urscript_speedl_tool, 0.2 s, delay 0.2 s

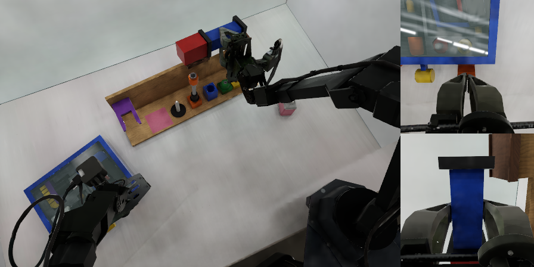R 56 568 499, -35 13 93, -2 99 -14, 37. L -193 672 67, -9 99 11, 76 0 65, 0. Camera 763, -1 94 35, 100 1 0

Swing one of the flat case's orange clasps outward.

speedl(in_tool([0.000, 0.006, 0.012, 0.05, 0.01, -0.01]), a=5) # right
rq_move(255) # right
speedl(in_tool([0.000, 0.000, 0.000, -0.01, 0.00, -0.01]), a=5) # left
rq_move(255) # left
